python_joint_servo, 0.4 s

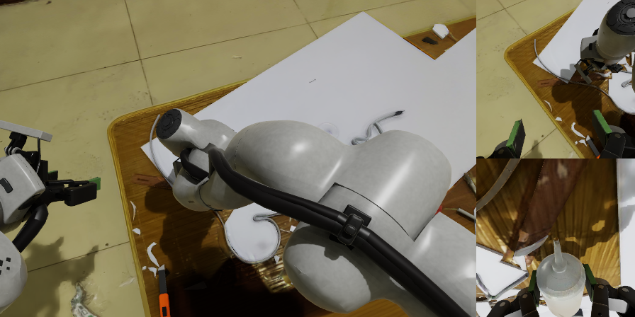R joints 48 36 -20 -108 -14 130 -52, 545 -62 33, 3 -42 -91, 100 7 0, 58. L joints -27 -39 35 -158 -15 154 47, 471 272 318, 53 -40 -75, -48 -87 12, 88. Camera 80 67 936, 49 -14 -86, -28 -96 0
right.servo_j([0.837, 0.621, -0.345, -1.892, -0.244, 2.274, -0.914])
right.gripper.move(0.058)
left.servo_j([-0.469, -0.687, 0.605, -2.749, -0.260, 2.693, 0.814])
left.gripper.move(0.088)

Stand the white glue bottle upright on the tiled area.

right.servo_j([0.772, 0.402, -0.295, -1.959, -0.131, 2.236, -1.047])
right.gripper.move(0.017)
left.servo_j([-0.876, -0.757, 1.097, -2.745, -0.374, 2.757, 1.311])
